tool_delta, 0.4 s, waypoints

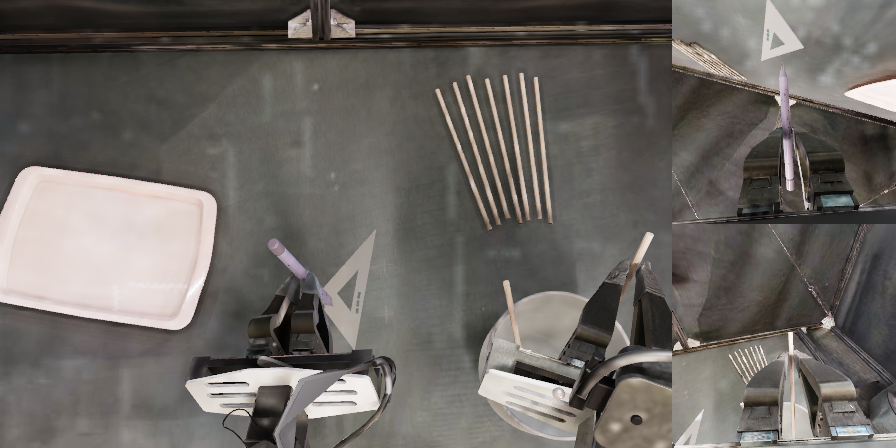R 195 453 100, 34 21 92, 94 -10 -32, 3. L -30 597 125, 13 50 86, -95 30 -3, 8. Camera 703, 0 96 29, 100 0 0

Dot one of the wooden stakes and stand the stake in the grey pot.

R451498500499512500497 L500500501500500500492
